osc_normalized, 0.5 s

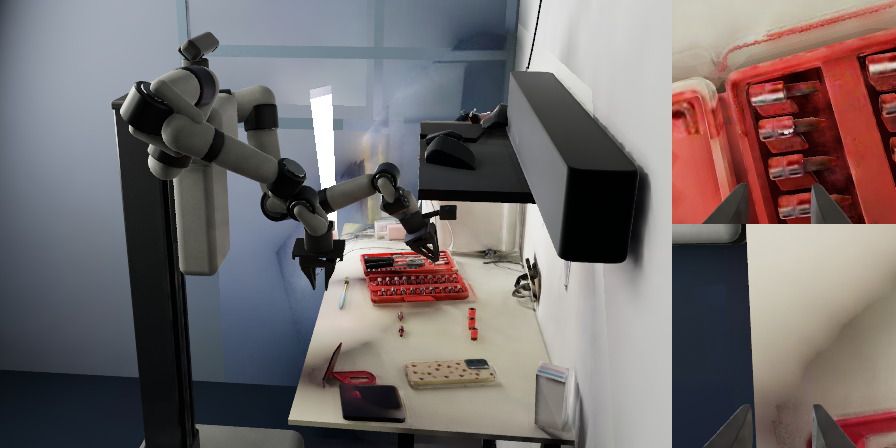R 304 -286 154, 1 16 -99, 100 -1 0, 22. L 547 79 79, 53 8 -85, -6 -99 -13, 23. Camera 489 -1752 825, -10 93 -34, 99 10 0

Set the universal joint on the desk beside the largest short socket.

[-0.012, 0.006, 0.000, 0.006, 0.012, 0.004, 0.48, -0.029, 0.269, -0.022, -0.113, -0.014, 0.303, 0.50]
